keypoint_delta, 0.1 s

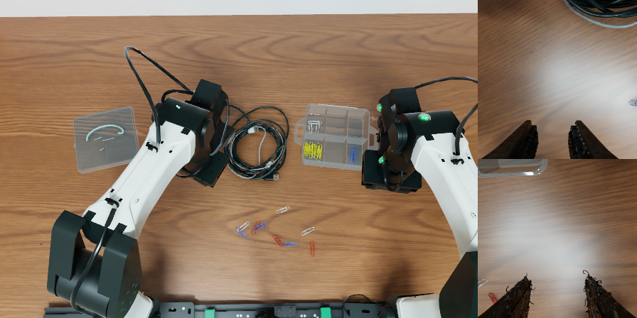R 257 789 223, 0 100 -5, 99 -1 -15, 29. L -102 784 249, 0 100 -2, 87 0 -49, 17. Camera 897, -3 94 34, 100 3 0

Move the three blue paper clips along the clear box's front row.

R499492497495499507505500507 L500500500504500498496500502
